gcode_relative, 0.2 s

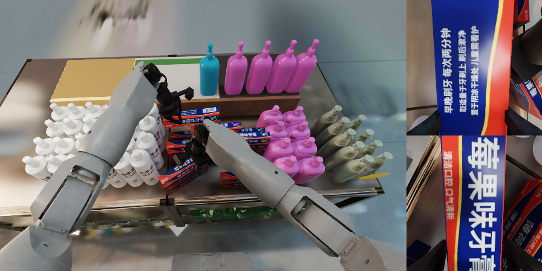R 513 88 141, -12 23 -97, 84 54 3, 59. L 640 141 284, -19 -42 -89, -98 0 21, 47. Base. Head 0 58. Camera 161 61 934, 52 -2 -85, -2 -100 1

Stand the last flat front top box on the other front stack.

T1 G91 G1 X-1.3 Y3.5 Z13.4 A0.6 B0.1 C0.4 S60.1
T2 G91 G1 X0.0 Y0.0 Z0.0 A0.0 B0.0 C0.0 S30.7
